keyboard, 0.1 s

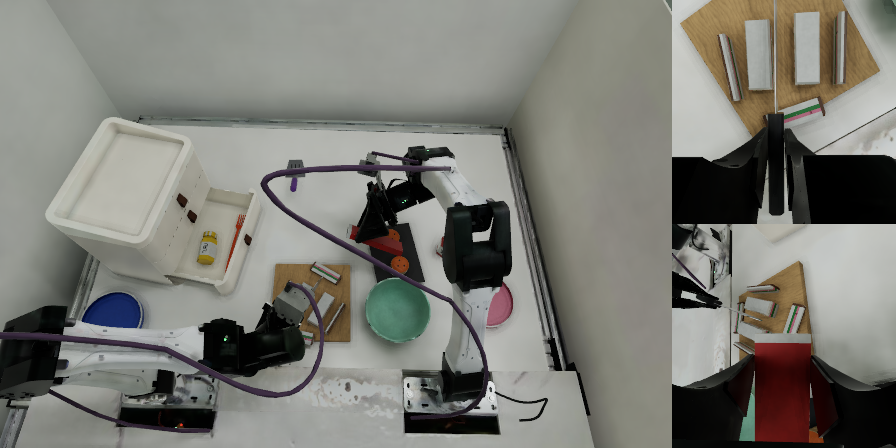R 72 825 423, -89 41 -22, 10 62 77, 50. L -91 868 207, 34 72 60, 85 4 -53, 14. Camera 963, 2 88 47, 100 -2 0

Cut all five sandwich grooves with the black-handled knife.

R> x15 L> x14
